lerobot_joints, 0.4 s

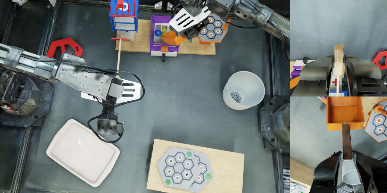R joints -30 20 -22 1 97 18, 206 -93 198, -7 -10 -99, 68 -73 3, 15. L joints -9 0 10 16 84 74, 14 124 189, 28 2 -96, -7 100 0, 13. Camera -225 24 916, 29 2 -96, 10 -99 1
{"right_j1.pos": -29.5, "right_j2.pos": 20.3, "right_j3.pos": -22.4, "right_j4.pos": 0.6, "right_j5.pos": 97.4, "right_j6.pos": 17.8, "right_grip.pos": 23, "left_j1.pos": -8.9, "left_j2.pos": -0.3, "left_j3.pos": 10.0, "left_j4.pos": 16.1, "left_j5.pos": 83.8, "left_j6.pos": 74.3, "left_grip.pos": 20}

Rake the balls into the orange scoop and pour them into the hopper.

{"right_j1.pos": -29.6, "right_j2.pos": 19.9, "right_j3.pos": -22.9, "right_j4.pos": 0.8, "right_j5.pos": 97.4, "right_j6.pos": 17.7, "right_grip.pos": 0, "left_j1.pos": -8.9, "left_j2.pos": -0.3, "left_j3.pos": 10.0, "left_j4.pos": 16.1, "left_j5.pos": 83.8, "left_j6.pos": 74.3, "left_grip.pos": 0}
